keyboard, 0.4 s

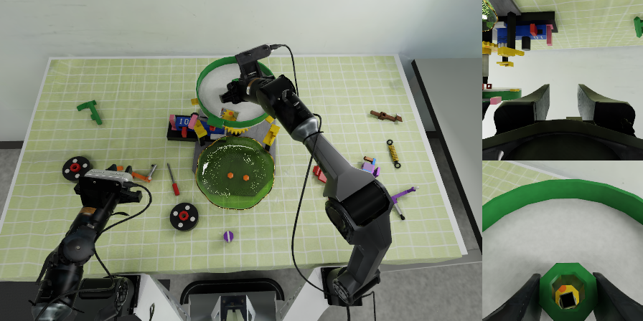R 10 617 491, -33 70 63, 89 1 45, 36. L -268 649 259, 11 41 90, -99 0 13, 30. Camera 868, 3 91 41, 100 -3 0

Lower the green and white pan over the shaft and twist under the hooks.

R> d1 f7 s1 x36
